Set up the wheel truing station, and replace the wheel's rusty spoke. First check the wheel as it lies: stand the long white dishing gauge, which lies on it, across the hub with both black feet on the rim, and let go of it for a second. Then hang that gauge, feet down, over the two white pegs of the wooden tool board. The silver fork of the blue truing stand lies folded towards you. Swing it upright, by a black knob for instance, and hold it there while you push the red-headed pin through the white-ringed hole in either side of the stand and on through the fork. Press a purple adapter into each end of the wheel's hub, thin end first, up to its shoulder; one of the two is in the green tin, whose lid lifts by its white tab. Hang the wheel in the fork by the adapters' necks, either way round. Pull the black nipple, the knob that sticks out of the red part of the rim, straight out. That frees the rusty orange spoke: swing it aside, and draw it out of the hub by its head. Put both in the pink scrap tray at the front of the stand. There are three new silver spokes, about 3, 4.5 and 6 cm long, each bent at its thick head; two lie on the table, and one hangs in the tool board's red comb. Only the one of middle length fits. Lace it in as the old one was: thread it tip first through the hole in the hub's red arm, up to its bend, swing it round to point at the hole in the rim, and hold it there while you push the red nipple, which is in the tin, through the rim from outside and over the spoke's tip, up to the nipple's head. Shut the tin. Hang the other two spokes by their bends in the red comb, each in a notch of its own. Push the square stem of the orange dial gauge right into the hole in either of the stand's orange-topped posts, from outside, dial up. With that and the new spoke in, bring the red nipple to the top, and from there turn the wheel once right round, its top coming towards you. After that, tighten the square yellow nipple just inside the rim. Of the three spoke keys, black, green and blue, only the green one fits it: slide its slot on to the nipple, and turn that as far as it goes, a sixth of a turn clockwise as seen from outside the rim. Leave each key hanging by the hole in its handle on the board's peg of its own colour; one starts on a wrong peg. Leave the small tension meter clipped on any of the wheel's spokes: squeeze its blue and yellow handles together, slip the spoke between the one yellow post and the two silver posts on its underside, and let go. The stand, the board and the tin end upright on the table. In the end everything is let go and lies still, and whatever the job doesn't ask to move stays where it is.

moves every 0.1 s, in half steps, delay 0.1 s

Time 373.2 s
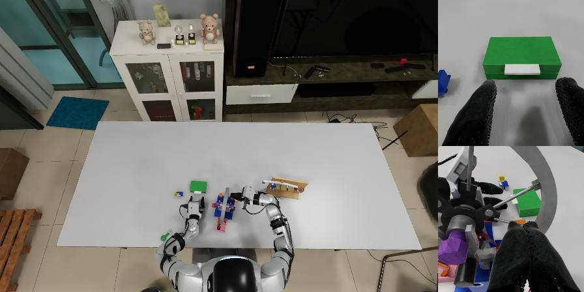C561 R515761330407528524525501597000e569744274 L474785336505527596600500494047e448744264

R503492507
R503492507
R503494505
R502496502
R502496502
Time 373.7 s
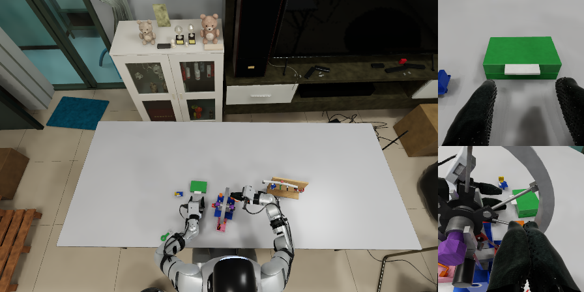C561 R515761330407528524525500597000e569744274 L474785336505527596600500494047e448744264

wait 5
R483504502500498502500
R468508507
R462500504499498504500
R467494499501500504500
R480476489503502507500
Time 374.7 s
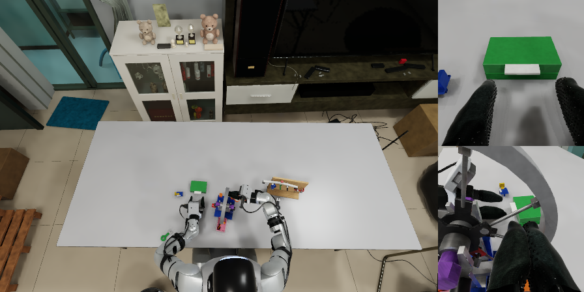C561 R511760331406525523524501597000e567744275 L474785336505527596600500494047e448744264

R482460478504504511500
R487452466503506513500
R486452460503508513500
R484460451504508511500
